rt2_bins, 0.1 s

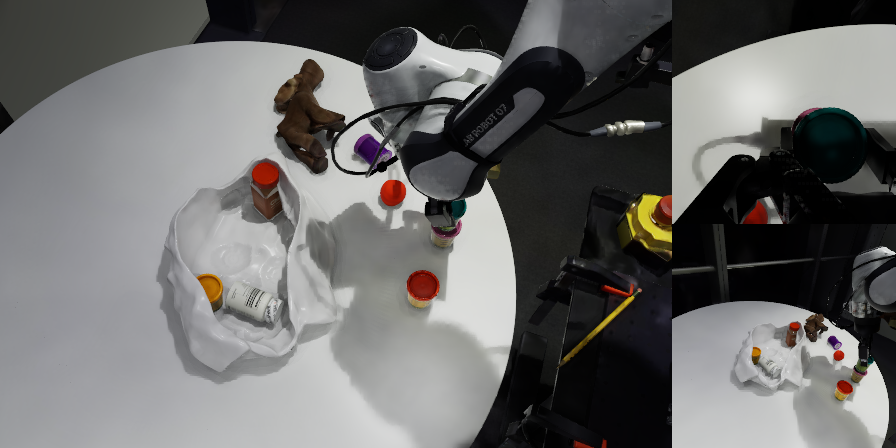R 420 -122 107, -34 -8 -94, -24 97 1, 51. Camera 391 425 972, 18 -46 -87, -93 -37 0

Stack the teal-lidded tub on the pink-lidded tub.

0 128 128 128 128 128 128 206
